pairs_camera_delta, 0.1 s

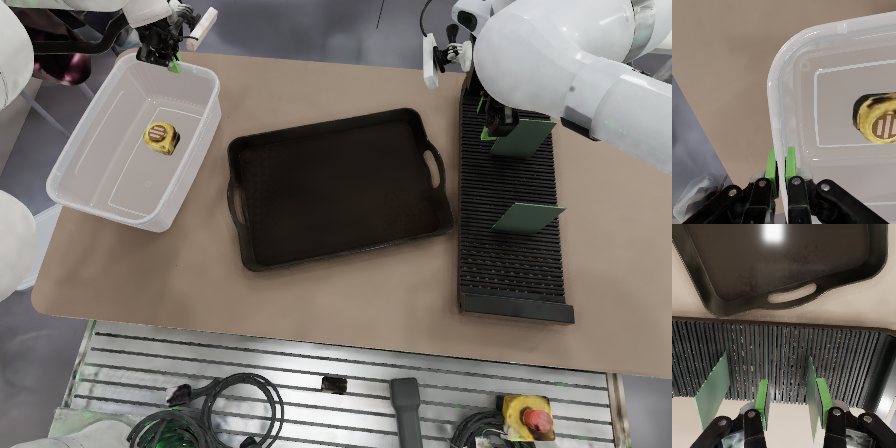R 242 -164 689, 8 39 92, 2 -92 39, 42. L -311 -309 831, 0 37 93, -29 89 -35, 10. Camera 889, -1 -36 -93

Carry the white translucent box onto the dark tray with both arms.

R: position x=-62 y=+18 z=-9 rotation rx=+1.2 ry=-2.8 rz=-2.2 grip=-1 | L: position x=-5 y=+1 z=+1 rotation rx=+0.0 ry=-0.8 rz=-2.1 grip=-10
